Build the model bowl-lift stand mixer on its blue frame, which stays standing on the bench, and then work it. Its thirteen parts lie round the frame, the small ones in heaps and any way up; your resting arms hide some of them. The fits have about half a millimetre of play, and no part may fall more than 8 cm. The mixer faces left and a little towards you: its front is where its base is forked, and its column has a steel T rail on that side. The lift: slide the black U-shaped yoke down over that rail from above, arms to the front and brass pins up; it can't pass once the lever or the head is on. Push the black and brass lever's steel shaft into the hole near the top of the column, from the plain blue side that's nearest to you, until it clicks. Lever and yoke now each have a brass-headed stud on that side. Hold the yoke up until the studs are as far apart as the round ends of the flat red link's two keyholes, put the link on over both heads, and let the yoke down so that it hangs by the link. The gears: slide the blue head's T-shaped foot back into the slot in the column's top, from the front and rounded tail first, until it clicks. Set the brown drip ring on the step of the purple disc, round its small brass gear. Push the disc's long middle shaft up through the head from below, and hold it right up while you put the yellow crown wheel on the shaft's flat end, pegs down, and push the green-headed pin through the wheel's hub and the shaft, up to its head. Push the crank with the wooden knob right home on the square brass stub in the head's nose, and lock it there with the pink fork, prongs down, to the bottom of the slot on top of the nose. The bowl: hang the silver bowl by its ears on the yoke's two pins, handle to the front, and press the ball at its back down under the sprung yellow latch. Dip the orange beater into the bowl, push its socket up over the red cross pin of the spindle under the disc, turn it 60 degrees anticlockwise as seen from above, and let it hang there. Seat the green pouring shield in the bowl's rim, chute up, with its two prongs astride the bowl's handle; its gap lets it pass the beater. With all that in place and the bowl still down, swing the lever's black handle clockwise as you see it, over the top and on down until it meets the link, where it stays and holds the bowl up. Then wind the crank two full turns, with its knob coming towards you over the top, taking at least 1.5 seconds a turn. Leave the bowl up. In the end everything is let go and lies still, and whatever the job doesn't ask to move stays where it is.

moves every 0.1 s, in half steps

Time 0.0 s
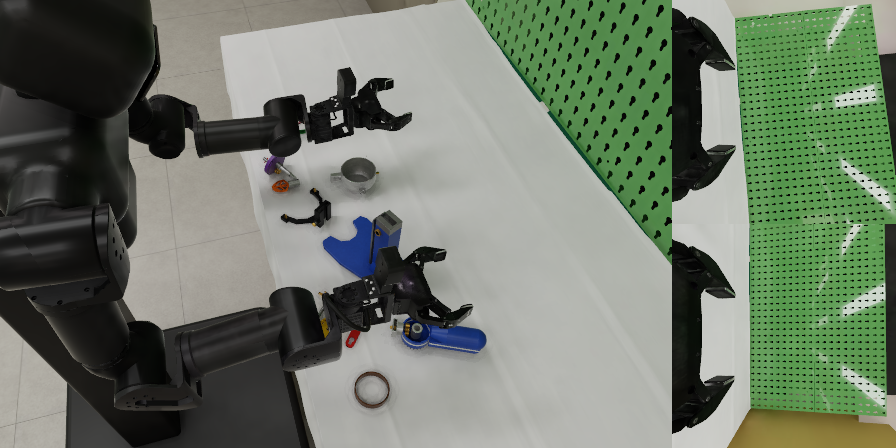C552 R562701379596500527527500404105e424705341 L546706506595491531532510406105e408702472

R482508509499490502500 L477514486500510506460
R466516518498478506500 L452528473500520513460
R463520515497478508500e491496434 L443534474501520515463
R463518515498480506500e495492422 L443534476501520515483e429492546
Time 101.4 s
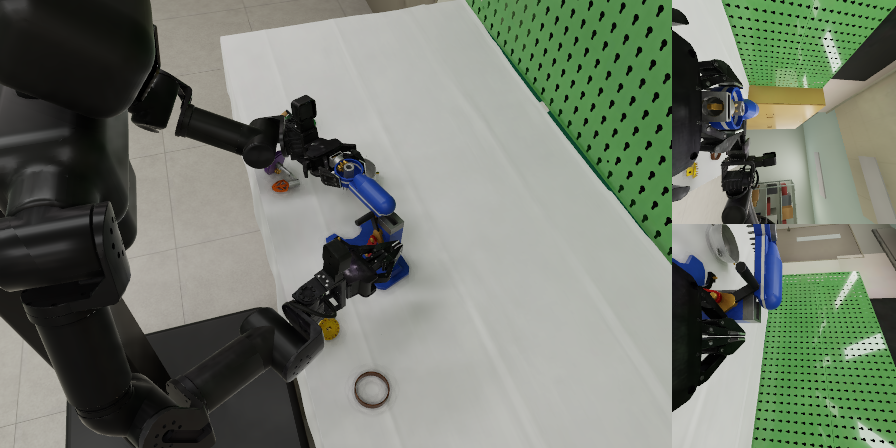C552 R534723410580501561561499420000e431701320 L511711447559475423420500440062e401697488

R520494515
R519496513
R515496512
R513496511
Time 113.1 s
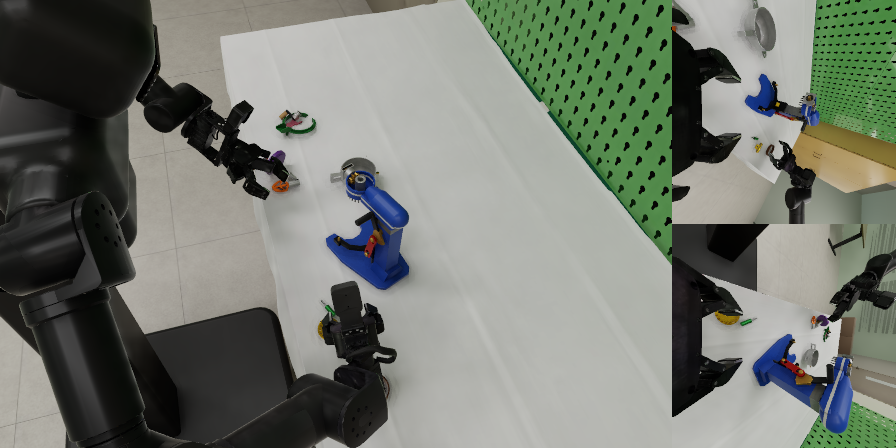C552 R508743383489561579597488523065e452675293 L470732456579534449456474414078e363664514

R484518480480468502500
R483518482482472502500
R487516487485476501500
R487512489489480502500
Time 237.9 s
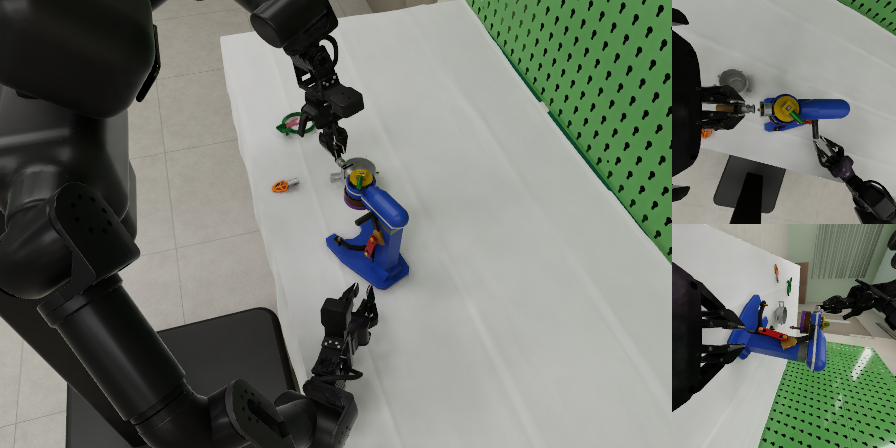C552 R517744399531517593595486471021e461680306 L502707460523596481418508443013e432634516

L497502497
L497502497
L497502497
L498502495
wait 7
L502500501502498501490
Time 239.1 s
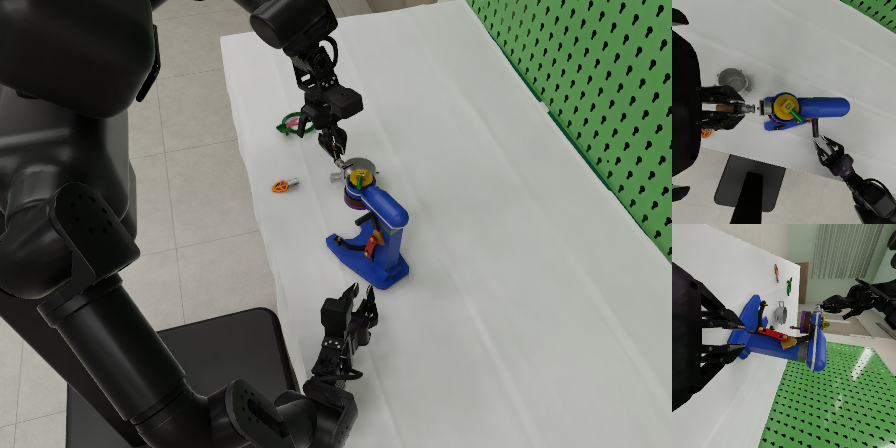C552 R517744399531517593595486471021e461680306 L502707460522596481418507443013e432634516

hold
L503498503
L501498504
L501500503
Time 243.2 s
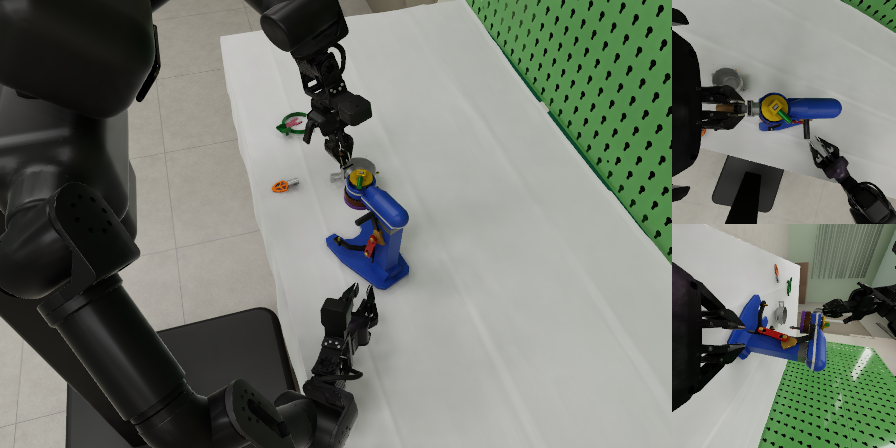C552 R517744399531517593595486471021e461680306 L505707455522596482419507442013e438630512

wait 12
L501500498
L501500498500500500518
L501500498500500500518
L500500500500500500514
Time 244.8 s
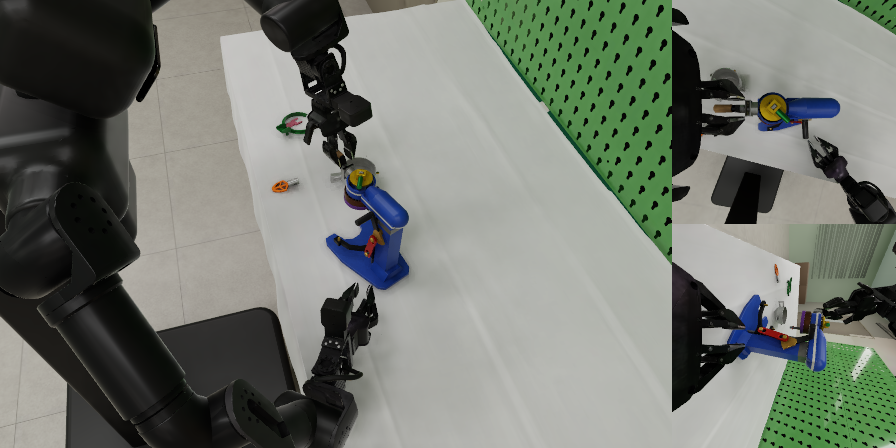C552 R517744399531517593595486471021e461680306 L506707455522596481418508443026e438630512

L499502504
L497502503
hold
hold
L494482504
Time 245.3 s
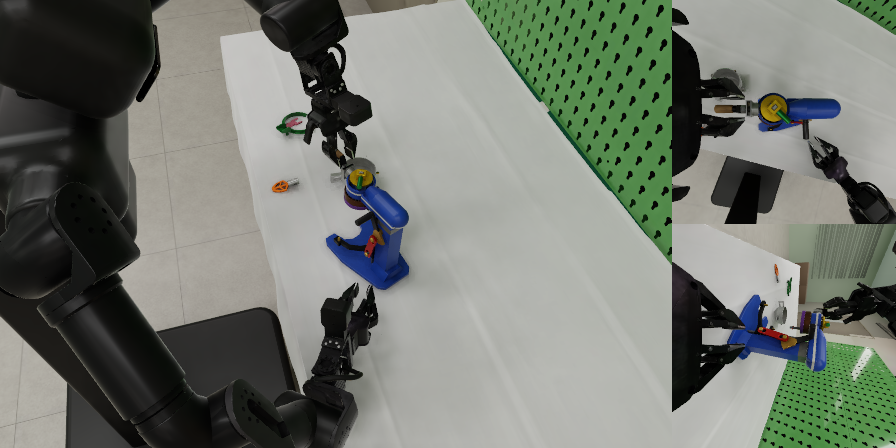C552 R517744399531517593595486471021e461680306 L505706455522596482419507442029e437629512

L491464508
L490434511
L487418514
L497442509e485460507
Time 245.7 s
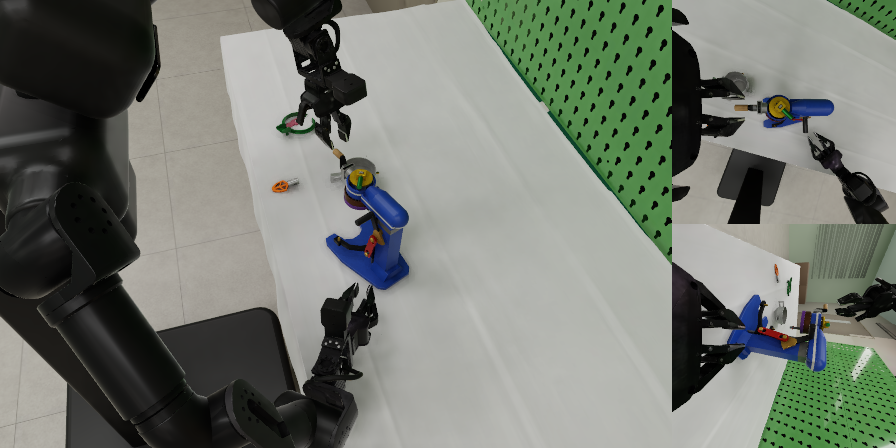C552 R517744399531517593595486471021e461680306 L502695457521596481418507442029e435624514

L503476503e493476502
L501498504
hold
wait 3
L495500509494488492500
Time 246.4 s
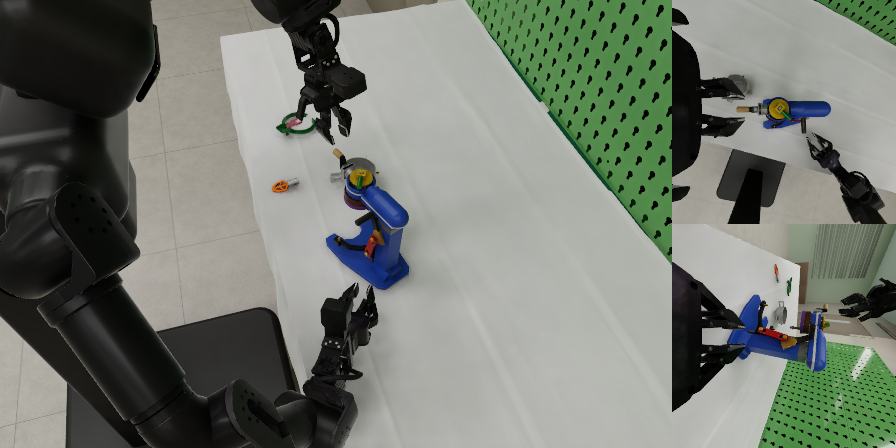C552 R517744399531517593595486471021e461680306 L502694458524595481420508441029e432622515

L491500520491476484500
L486502529489472482500
L485502526489472482500
L485504526489470482500
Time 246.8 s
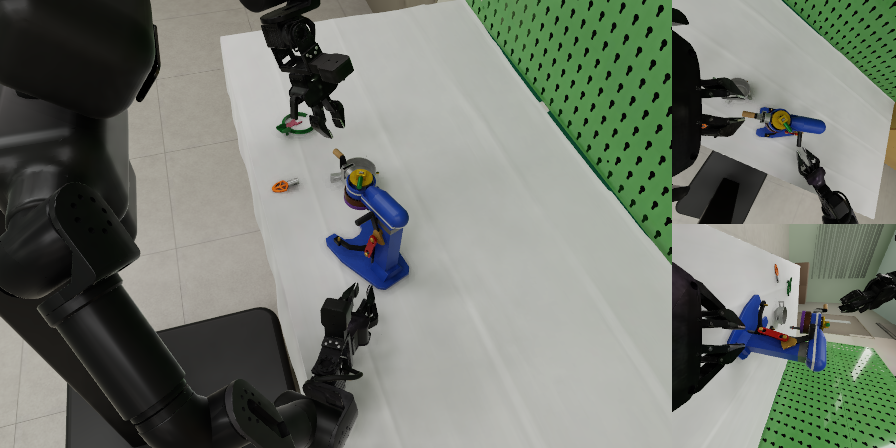C552 R517744399531517593595486471021e461680306 L501693463541589481435514426029e421627521

L484504528489470482500
L482506528489472483500
L482508528487472483500
L482522528488472481500
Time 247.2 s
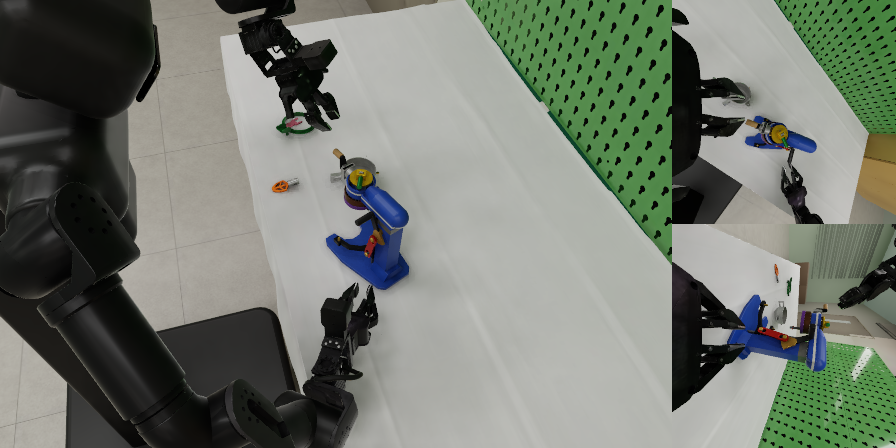C552 R517744399531517593595486471021e461680306 L499693469558580485454516412029e407632526

L478538526489472483500
L475562523490472486500
L478574522490474486500
L477562511493484496500
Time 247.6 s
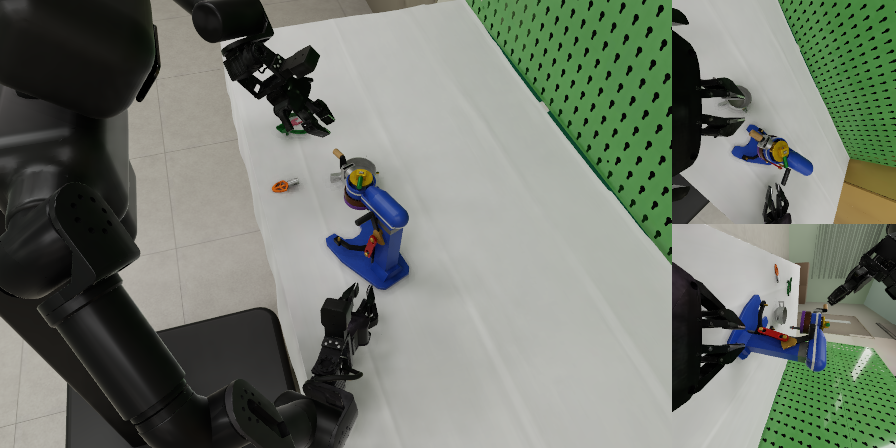C552 R517744399531517593595486471021e461680306 L497703474570571492474515405029e395637527

L477564511492486497500
L489566513493484489500
L478584516492482493500
L478586516491482495500
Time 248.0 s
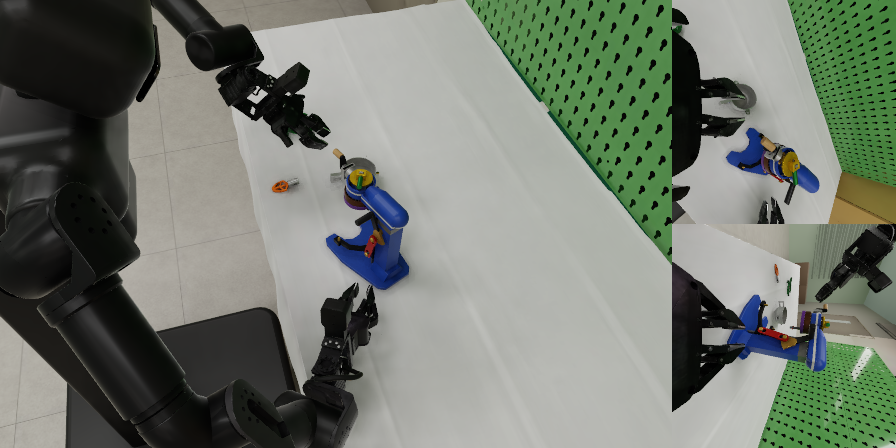C552 R517744399531517593595486471021e461680306 L495714477577564497486512402029e393642527

L480586516492480493500
L480586514492482493500
L478588514494482494500
L480586516494482492500
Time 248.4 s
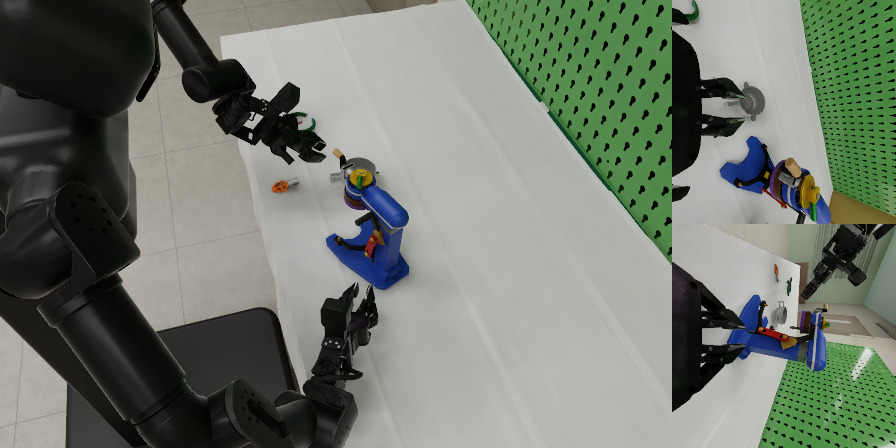C552 R517744399531517593595486471021e461680306 L494728480582557505501507400029e395649526

L480580510494484494500
L483558507496490499500
L488546504497492497500
L493540508496492494500
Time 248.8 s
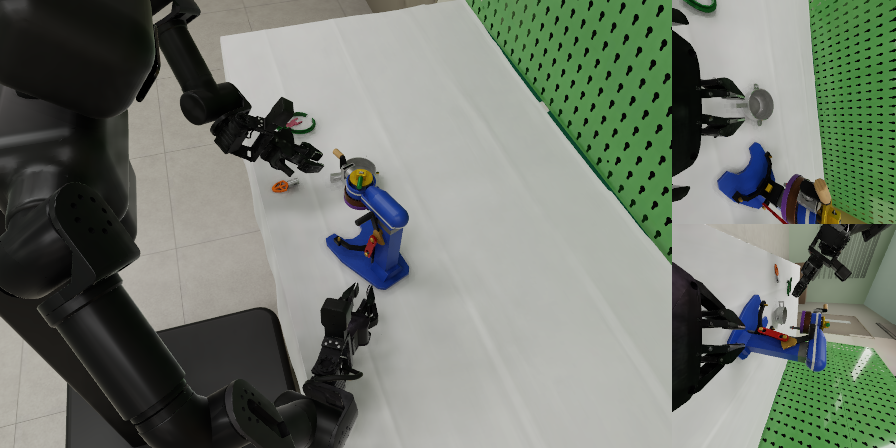C552 R517744399531517593595486471021e461680306 L492738483584553511510504401029e398656524

L488544504496492499500
L492534504499494497500e499530489
L495528502499496497500e497526490
L492526504498496499500
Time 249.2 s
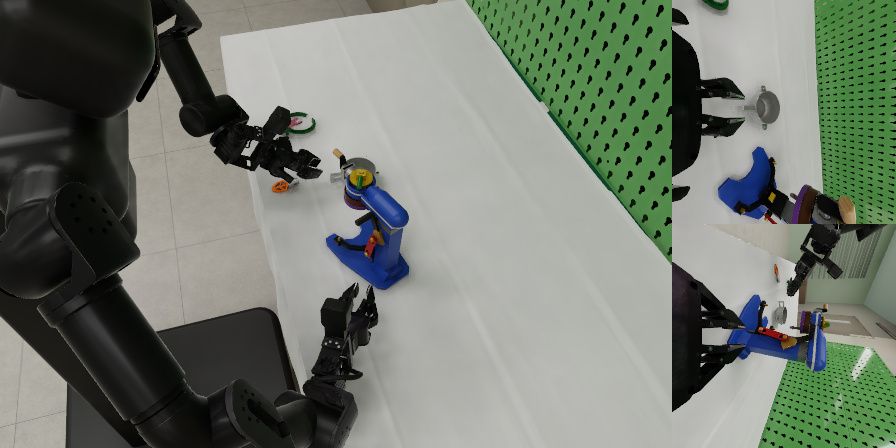C552 R517744399531517593595486471021e461680306 L491744484585551514515502401029e398661522

L493520502498496499500
L497516501499496497500
L497518501499496497500
L497518503
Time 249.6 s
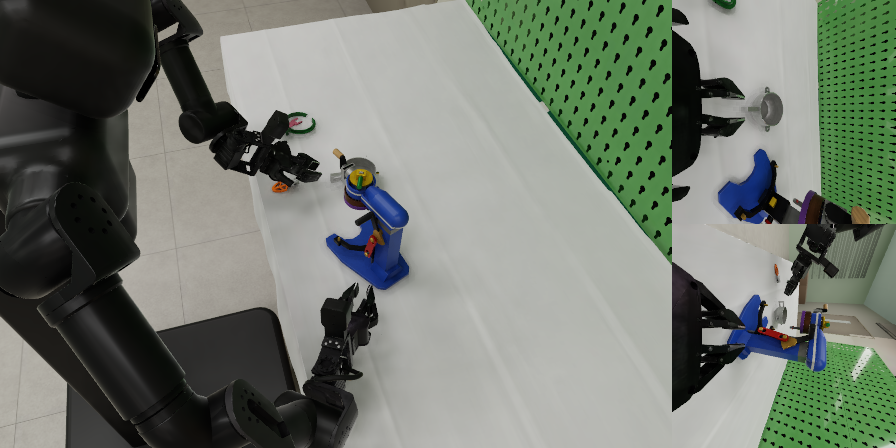C552 R517744399531517593595486471021e461680306 L490747484585550515518500402029e399663520

L497512501
L498506499
hold
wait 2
L525516502
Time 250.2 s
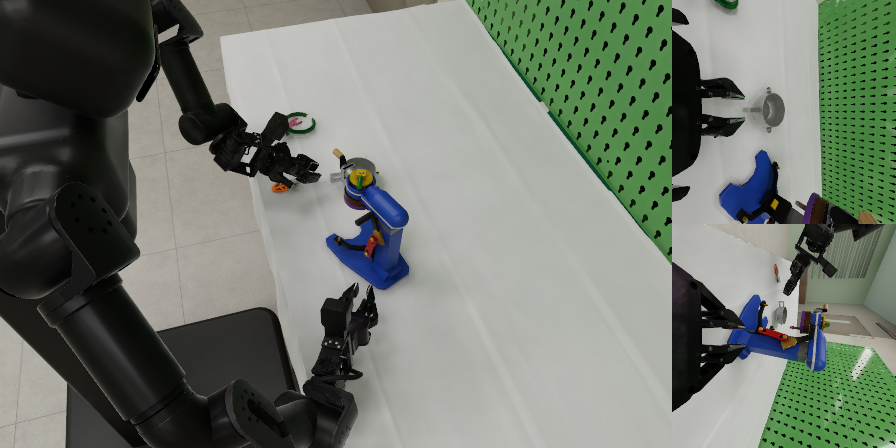C552 R517744399531517593595486471021e461680306 L491749485585550516518500402029e400664520

L549528506497498501500
L552526507
L547518505
L532514505
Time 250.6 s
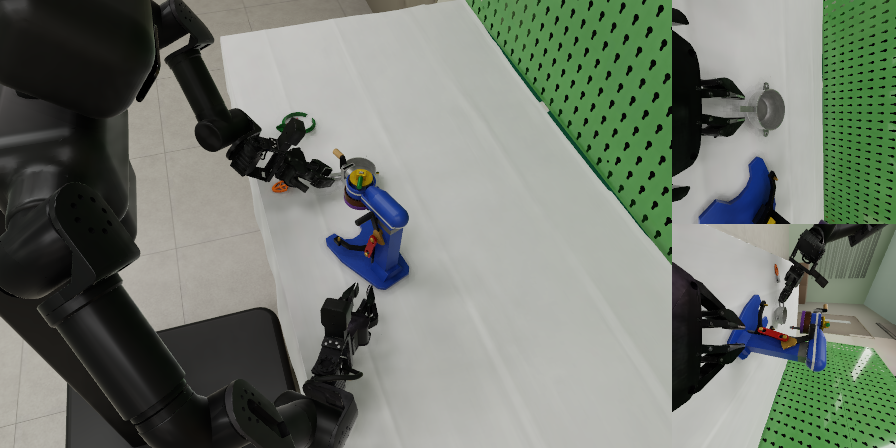C552 R517744399531517593595486471021e461680306 L499754486585551516519499402029e405668517

L526510505
L514506503501500498471
L508500501503500499471
L502500501500500500482
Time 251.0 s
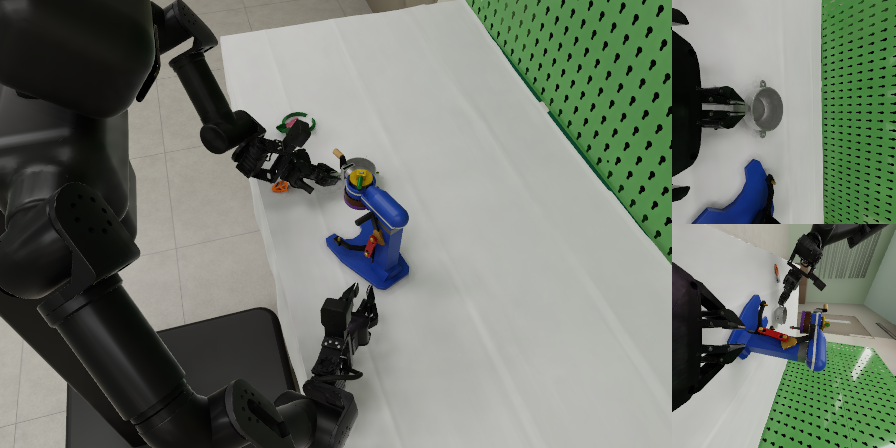C552 R517744399531517593595486471021e461680306 L502755486585550516519500402010e407669516

L500500500500500500490
L500500500500500500490
L500500500500500500490
L499488502
L499474502
L504452501
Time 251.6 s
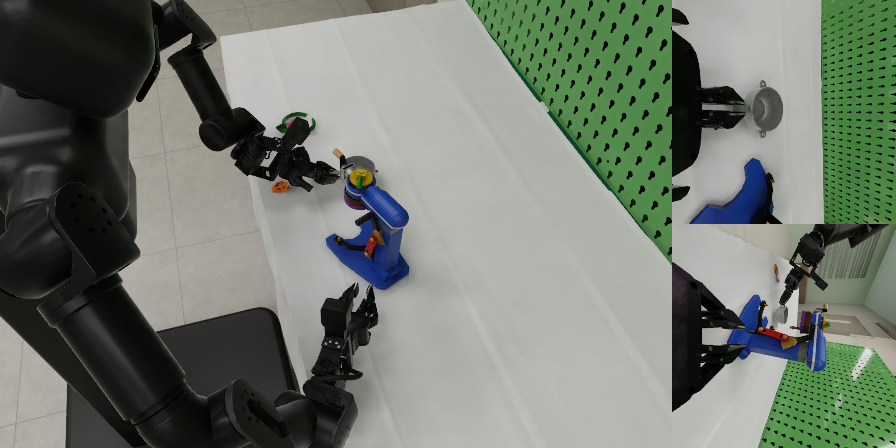C552 R517744399531517593595486471021e461680306 L501752486585551516518500402010e406668517

L506438500
L506454502
L506478502
L502494501
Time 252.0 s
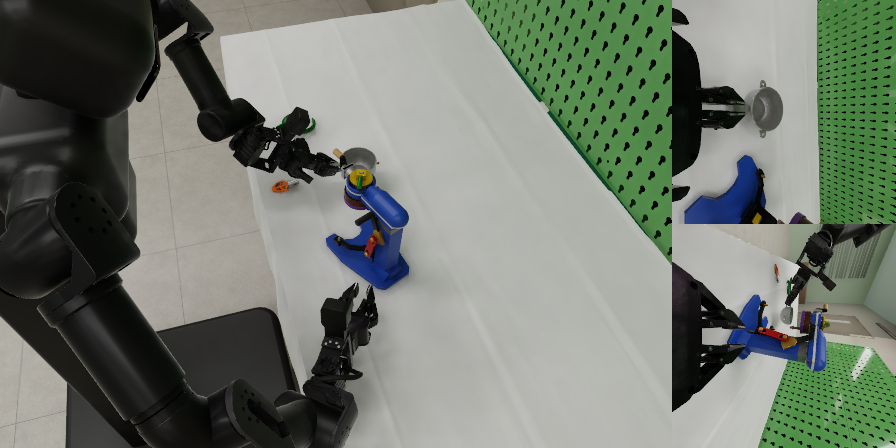C552 R517744399531517593595486471021e461680306 L501746486585551516519500402010e404664519

L503496499
L503496499
L503496499
L503496499
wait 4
L495500496500516500490
L491498490500532500490
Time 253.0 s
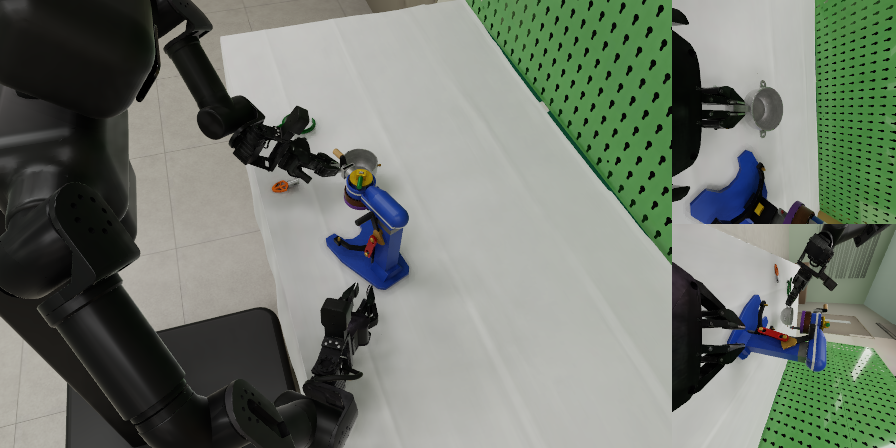C552 R517744399531517593595486471021e461680306 L501745484586550508510499400010e403662520

L485500495502534501490
L485500495502534501490
L484502497502534501490
L485502499502534501490
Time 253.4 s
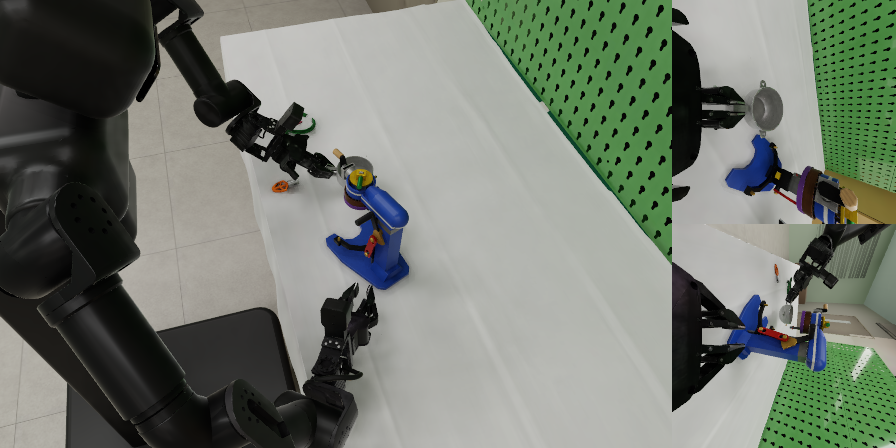C552 R517744399531517593595486471021e461680306 L498745481585550485483499401010e399658522

L486502497502534501490
L486502497502534501490
L486502497500534500490
L486502497500534500490
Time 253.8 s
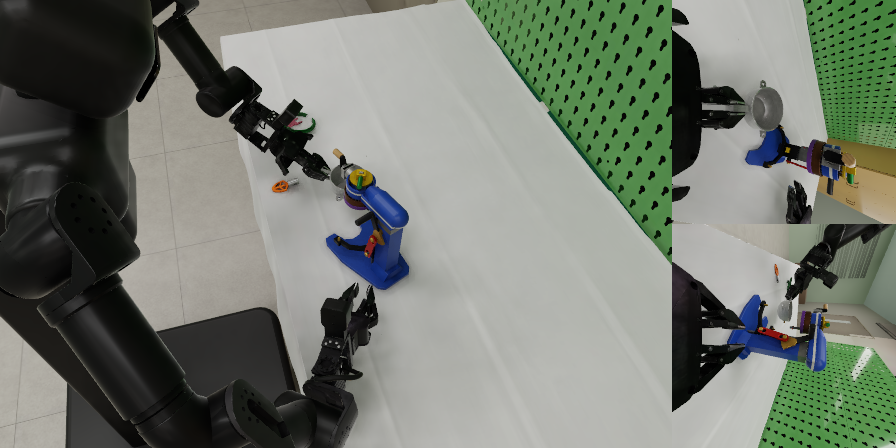C552 R517744399531517593595486471021e461680306 L495744479578549462457499410010e398656523

L486500497502534501490
L489500496502534501490
L491500497501534498490
L489500494501534498490
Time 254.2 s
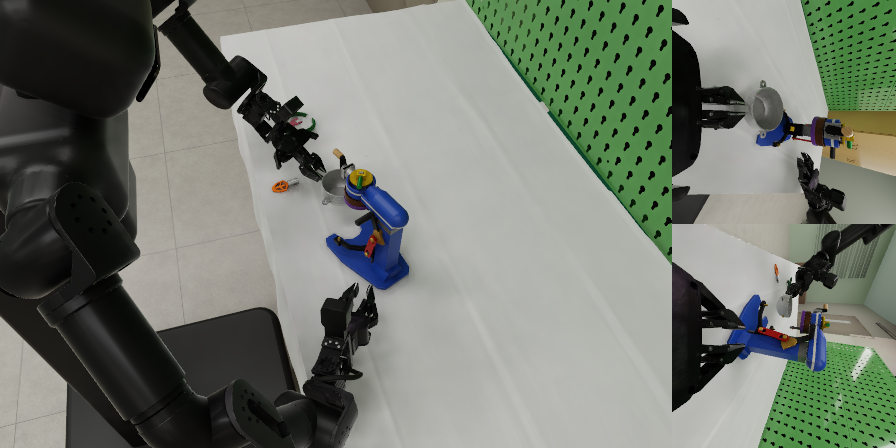C552 R517744399531517593595486471021e461680306 L492744477566549443435499424010e400655523

L491504489502530501490
L496502486500528500490
L505502479500522500490
L515504475500516500490
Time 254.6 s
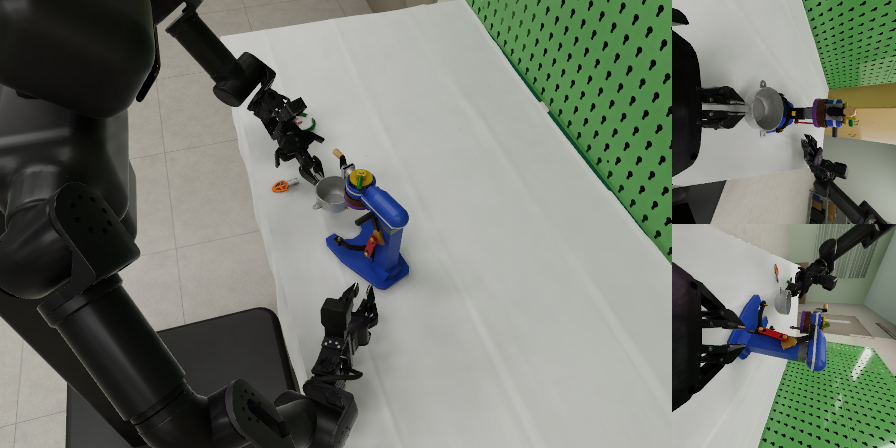C552 R517744399531517593595486471021e461680306 L492744473554549432422499437010e404657522

L522504465500510500490e519520488
L530506462e519522488
L528508455
L528510450
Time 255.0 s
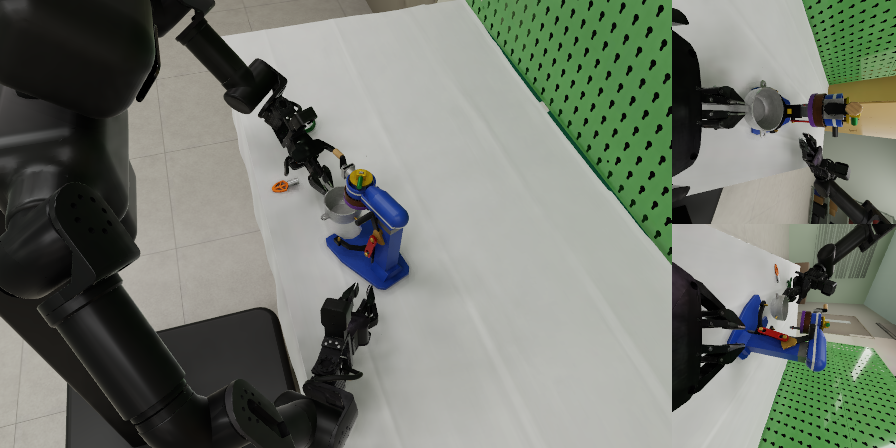C552 R517744399531517593595486471021e461680306 L498746465553550431420500439010e408660520

L517504470
L517502476
L519504475
L521502471
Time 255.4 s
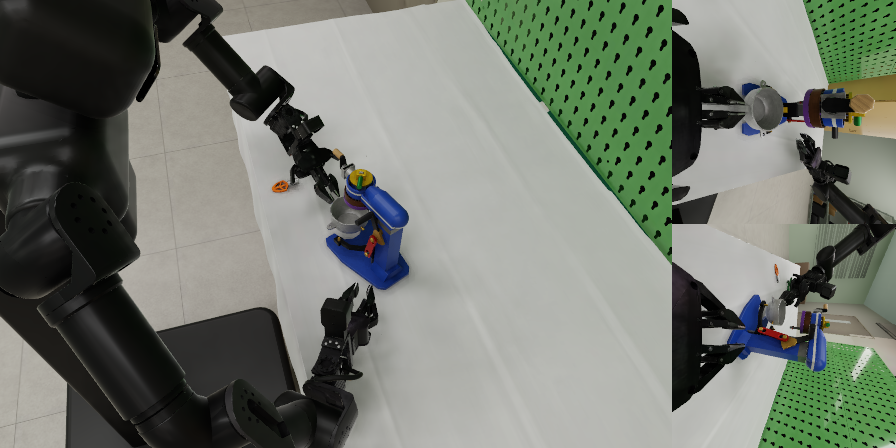C552 R517744399531517593595486471021e461680306 L501746460552549431420500440010e412662518

L514502484
L510502489
L512502489
L511502487
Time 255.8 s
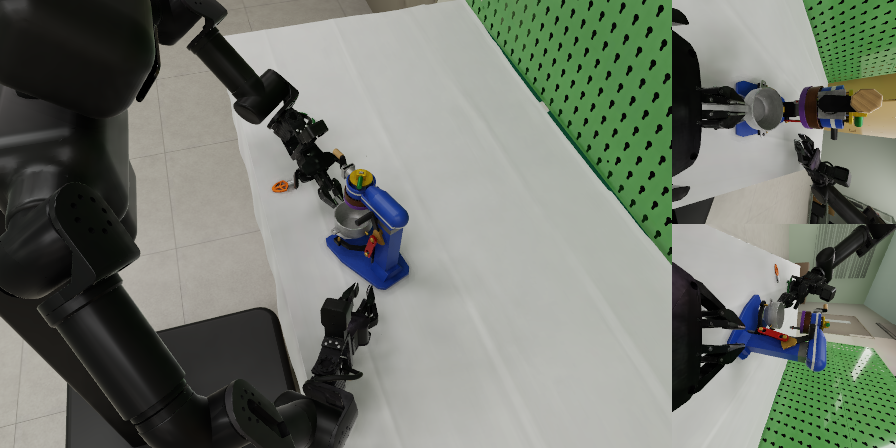C552 R517744399531517593595486471021e461680306 L503746457552549430420500440010e413663517

L511502487
L510502489
L510500489
L510502491
